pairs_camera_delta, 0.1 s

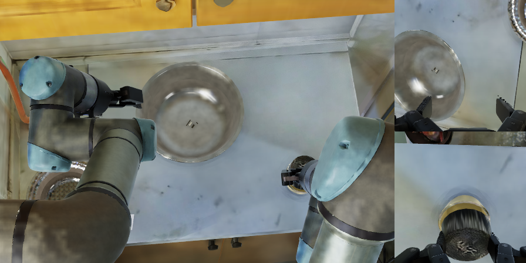R 243 90 1444, -4 -4 100, -99 10 -3, 57. L -166 -52 1384, 32 13 94, -94 18 30, 88. Camera 1465, 0 -34 -94

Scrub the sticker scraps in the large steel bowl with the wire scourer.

R: position x=+1 y=+4 z=+14 rotation rx=+0.0 ry=+0.0 rz=-0.1 grip=-40 | L: position x=+0 y=+0 z=+0 rotation rx=+0.1 ry=+0.0 rz=+0.0 grip=-1
